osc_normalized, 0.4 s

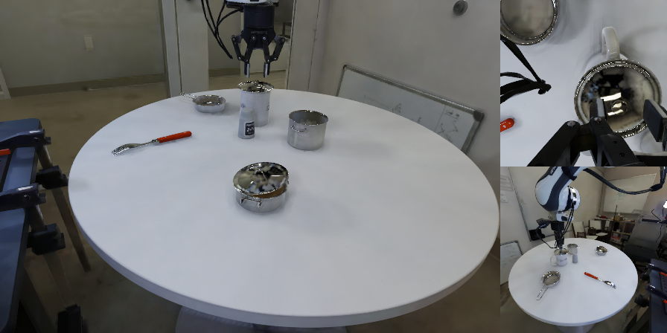R 708 168 135, 0 1 -100, 94 -34 0, 42. Camera 314 -594 361, 39 77 -51, 90 -43 3

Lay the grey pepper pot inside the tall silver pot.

[-0.067, -0.106, 0.036, 0.323, -0.212, -0.070, 0.04]
